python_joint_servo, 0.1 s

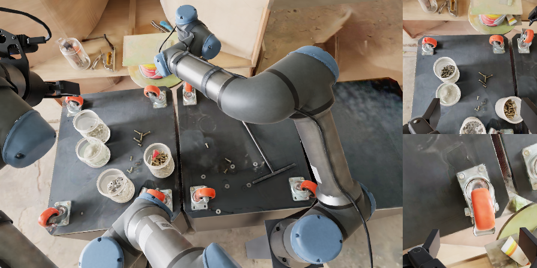R joints -58 -136 -69 -65 90 -130, 725 2 155, 1 0 -100, 33 94 0, 88. L joints -46 -54 -110 -85 69 40, 378 334 547, 48 -2 -87, -1 -100 2, 88. Camera -16 11 1074, 43 -3 -90, -10 -100 -2
right.servo_j([-1.021, -2.376, -1.203, -1.126, 1.565, -2.272])
right.gripper.move(0.088)
left.servo_j([-0.798, -0.946, -1.919, -1.487, 1.211, 0.702])
left.gripper.move(0.088)

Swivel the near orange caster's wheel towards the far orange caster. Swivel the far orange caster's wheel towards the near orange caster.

right.servo_j([-1.015, -2.412, -1.185, -1.120, 1.572, -2.336])
